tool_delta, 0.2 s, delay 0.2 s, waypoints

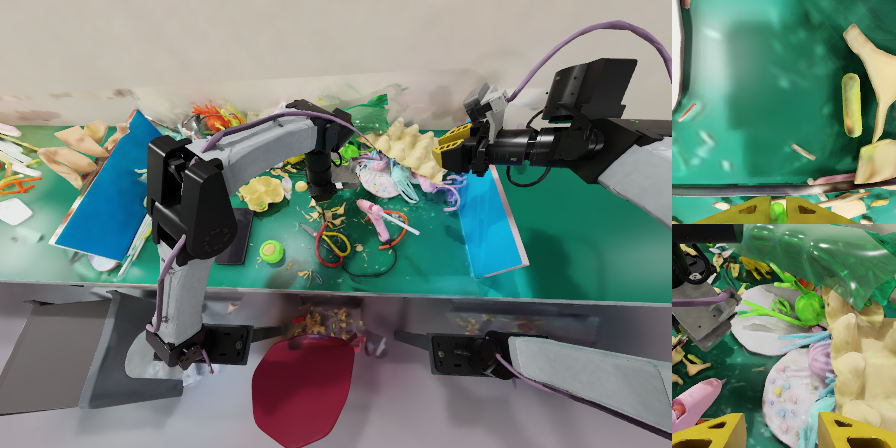R 205 325 316, -72 48 50, 58 1 82, 29. L -49 510 321, -2 100 -1, 23 -1 -97, 5. Camera 550, -2 91 42, 100 2 0

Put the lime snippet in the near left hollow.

R500500500500501499501 L465495473500501500495
